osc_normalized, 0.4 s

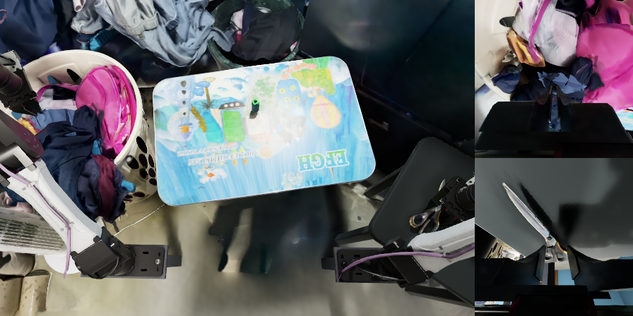R 135 -517 468, -3 3 -100, -76 -65 0, 48. L 392 589 614, 12 12 -99, 47 -88 -5, 9. Camera 4 -8 1355, 32 5 -95, 2 -100 -5

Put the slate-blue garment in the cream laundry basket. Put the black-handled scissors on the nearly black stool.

[0.001, 0.001, -0.017, 0.000, 0.000, 0.000, 0.91, -0.001, 0.004, -0.031, -0.010, 0.022, -0.004, 1.00]
